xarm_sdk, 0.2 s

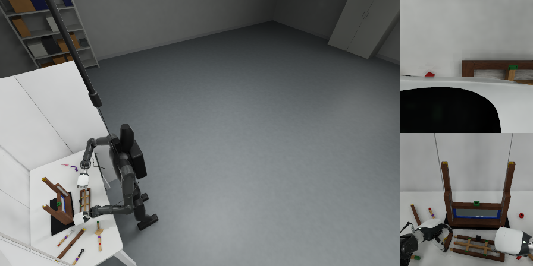R 382 -102 37, 2 0 -100, 19 98 0, 43, tips -61 120 175, -55 187 167, -41 122 106, -58 127 97, -85 124 93. L 444 142 21, -10 -49 -87, 98 -20 0, 82, tips -4 100 190, -5 204 180, 5 124 115, 24 130 113, 45 130 116. Camera -29 1224 1692, -37 -59 -72, -84 53 0
right.set_servo_cartesian([382.1, -101.7, 36.6, 179.9, 1.0, 168.9])
right.set_gripper_position(382)
right.move_thumb(-61.0, 120.3, 174.8)
right.move_index(-55.1, 186.6, 166.8)
right.move_middle(-40.7, 121.9, 105.7)
right.move_ring(-58.5, 127.2, 97.2)
right.move_little(-85.2, 123.8, 92.6)
left.set_servo_cartesian([444.1, 141.6, 21.2, 179.8, 30.0, 78.3])
left.set_gripper_position(737)
left.move_thumb(-3.9, 100.4, 189.6)
left.move_index(-5.3, 204.4, 180.1)
left.move_middle(4.7, 123.7, 114.6)
left.move_ring(23.5, 129.6, 112.7)
left.move_little(44.6, 130.3, 116.5)

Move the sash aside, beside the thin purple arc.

right.set_servo_cartesian([379.1, -99.7, 25.8, 179.8, 0.1, 168.9])
right.set_gripper_position(380)
right.move_thumb(-60.9, 121.0, 174.7)
right.move_index(-55.0, 186.0, 166.8)
left.set_servo_cartesian([444.1, 141.5, 21.3, 179.8, 30.0, 78.3])
left.set_gripper_position(524)
left.move_thumb(-3.9, 100.1, 189.6)
left.move_index(-5.3, 204.3, 180.1)
